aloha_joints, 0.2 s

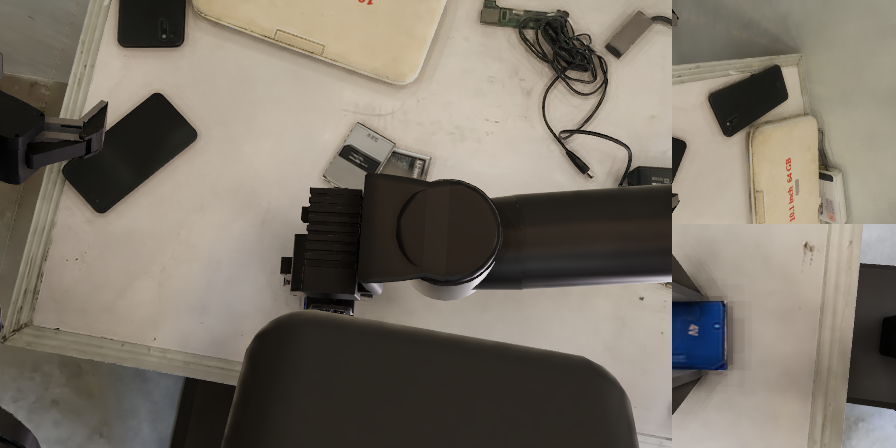R joints -68 -19 105 -116 30 7 81, 230 44 18, 0 1 -100, -11 99 1, 51. L joints 22 9 25 -151 -12 71 -51, 359 335 130, 78 -22 -58, -26 -97 2, 107. Camera 126 47 853, 20 0 -98, 18 -98 3
[0.390, 0.158, 0.441, -2.627, -0.214, 1.231, -0.882, 1.00, -1.179, -0.338, 1.831, -2.029, 0.528, 0.118, 1.415, 0.48]

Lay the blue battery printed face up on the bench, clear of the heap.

[0.390, 0.158, 0.441, -2.627, -0.214, 1.231, -0.882, 1.00, -1.172, -0.333, 1.837, -2.021, 0.535, 0.122, 1.410, 0.34]
